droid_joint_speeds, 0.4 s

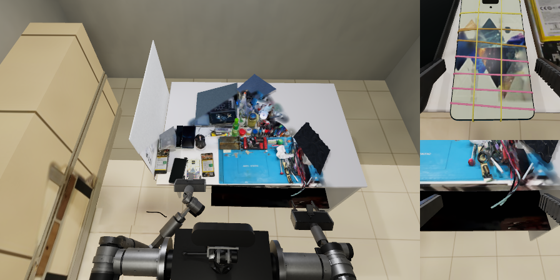R joints 65 -70 -68 -139 28 64 1, 318 -408 132, 80 -2 -61, -1 -100 3, 92. L joints -88 -107 137 -98 43 79 -43, 491 155 24, 67 2 -74, 3 -100 0, 85. Camera -92 19 1346, 53 3 -84, 3 -100 -1

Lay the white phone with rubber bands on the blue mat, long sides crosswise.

[0.00, 0.00, 0.00, 0.00, 0.00, 0.00, 0.00, 0.00, 0.00, 0.00, 0.00, 0.02, 0.00, -0.02, -0.02, 0.08]
